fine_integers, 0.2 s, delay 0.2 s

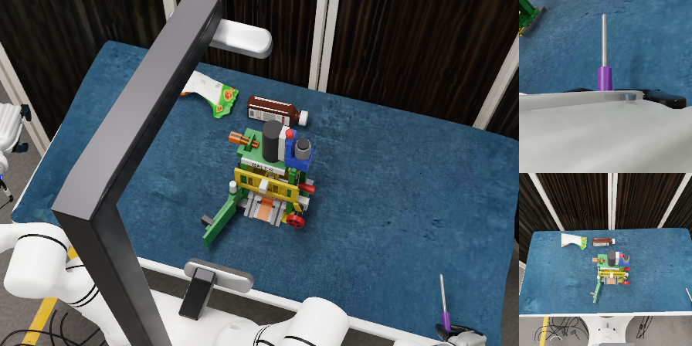R 252 -490 58, 68 48 -56, 34 -88 -33, 15, tips -13 82 137, -25 115 136, -27 81 80, -45 84 77, -63 89 72. L 314 492 270, 45 -10 -89, 88 20 43, 48, tips 12 71 142, 25 134 141, 30 85 81, 49 88 78, 67 93 74. Camera -295 -242 1502, 47 16 -87, 31 -95 0
25172,-49008,5802,-24178,-2362,-11234,1452,-1346,8225,13695,-2493,11460,13553,-2725,8062,8034,-4521,8413,7691,-6319,8859,7181,31442,49249,27006,17257,20722,3099,4769,1179,7070,14199,2482,13393,14127,3044,8528,8106,4880,8837,7848,6653,9321,7398

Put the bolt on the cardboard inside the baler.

25813,-43251,6474,-22352,-1197,-11141,0,-1345,8225,13695,-2491,11441,13544,-2722,8063,8027,-4520,8413,7688,-6316,8859,7174,31451,49252,27011,17258,20722,3098,5337,1179,7097,14192,2482,13358,14121,3044,8528,8106,4878,8837,7840,6653,9321,7398
